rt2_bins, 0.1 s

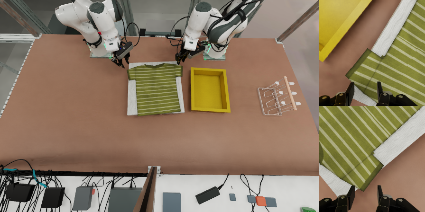R 290 -218 208, 14 13 -98, 80 -59 3, 44. L 256 171 204, 8 -13 -99, 58 -80 15, 44. Camera 839 25 936, -32 0 -95, -1 100 0

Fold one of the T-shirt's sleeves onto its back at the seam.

0 133 120 128 131 136 106 114 134 137 128 128 126 98 128
